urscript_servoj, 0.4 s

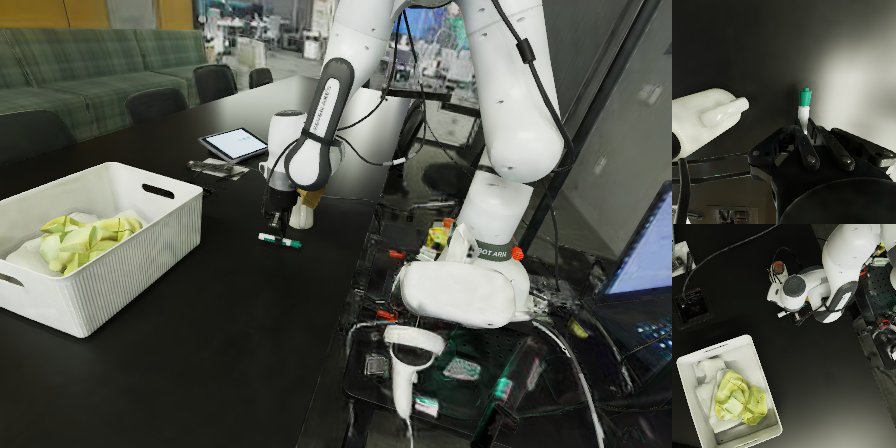R joints -9 30 3 -139 -8 170 -6, 469 -41 37, 0 0 -100, -11 99 0, 17. Camera 170 660 575, 18 -83 -53, -95 -29 14
servoj([-0.1610, 0.5288, 0.0459, -2.4280, -0.1378, 2.9699, -0.1035])
rq_move(205)

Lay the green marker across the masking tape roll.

servoj([-0.2517, 0.1960, 0.1211, -2.5093, -0.0672, 2.7153, -0.1842])
rq_move(254)
